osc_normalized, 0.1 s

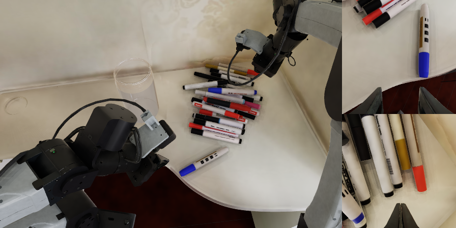R 472 -154 73, 28 18 -94, 88 -43 18, 1. L 161 83 87, 44 -50 -74, -74 -67 1, 36. Camera -57 -6 600, 54 13 -83, 15 -99 -6

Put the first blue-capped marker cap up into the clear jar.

[0.035, -0.001, -0.022, -0.002, -0.001, 0.036, 0.96, -0.012, -0.026, -0.029, -0.003, -0.012, -0.028, 0.27]
